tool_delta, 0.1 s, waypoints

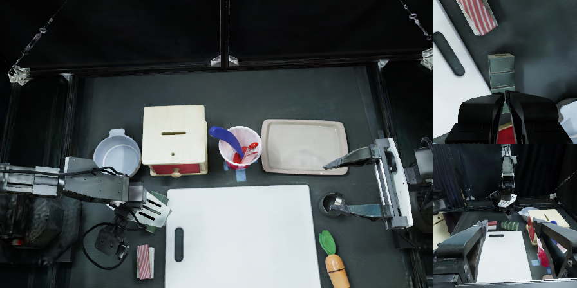R 189 611 145, -100 0 -5, -5 3 100, 63. L -176 846 151, 0 100 0, -91 0 41, 0. Camera 918, -2 94 34, 100 2 0

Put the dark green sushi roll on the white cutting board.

R500500500 L500500501510498497540
